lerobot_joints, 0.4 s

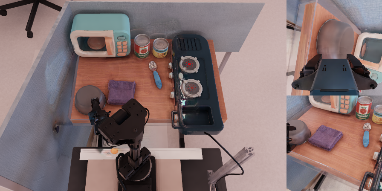R joints 44 -1 69 33 -35 -104, 218 140 51, 76 28 -59, 56 20 81, 50. Camera -199 -7 891, 49 -2 -87, -1 -100 2
{"j1.pos": 44.1, "j2.pos": -1.2, "j3.pos": 69.2, "j4.pos": 32.9, "j5.pos": -34.6, "j6.pos": -103.6, "grip.pos": 97}

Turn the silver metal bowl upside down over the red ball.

{"j1.pos": 49.8, "j2.pos": 0.8, "j3.pos": 66.5, "j4.pos": 41.6, "j5.pos": -35.6, "j6.pos": -107.9, "grip.pos": 96}
